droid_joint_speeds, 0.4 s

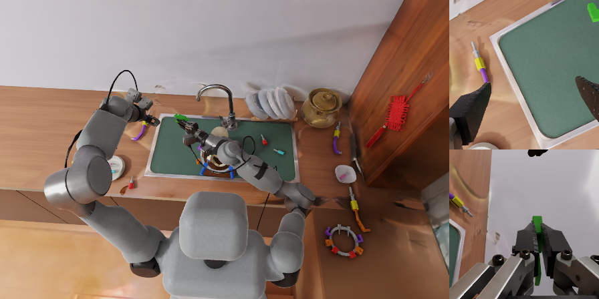R joints -3 71 -27 100 -21 -17 -25, 586 221 297, 61 79 -6, 21 -9 97, 9. L joints 74 71 -21 -94 -130 26 28, 577 339 314, 55 -8 -83, -38 -91 -16, 78. Camera -163 -35 1227, 55 3 -84, 6 -100 0

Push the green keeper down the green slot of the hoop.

[0.13, -0.18, 0.53, -0.25, 0.89, 0.03, -0.65, 1.00, 0.00, 0.00, 0.00, 0.01, 0.00, 0.00, 0.00, 0.21]
